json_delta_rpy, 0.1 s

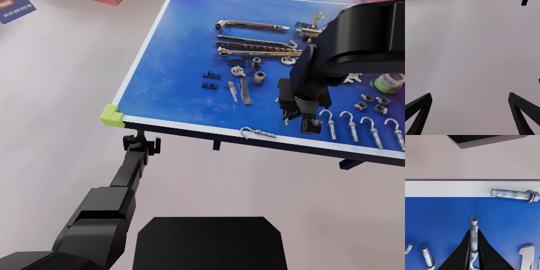R 491 -190 32, 1 1 -100, 15 99 1, 9. L 606 282 -289, 83 11 -55, 1 -98 -18, 99. Base. Camera 219 25 407, 50 0 -87, 0 -100 0

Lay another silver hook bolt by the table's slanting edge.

{"right": {"position": {"x": -6.2, "y": -3.0, "z": -7.0}, "rotation": {"roll": -0.4, "pitch": 1.3, "yaw": -0.1}, "grip": 0.00}}
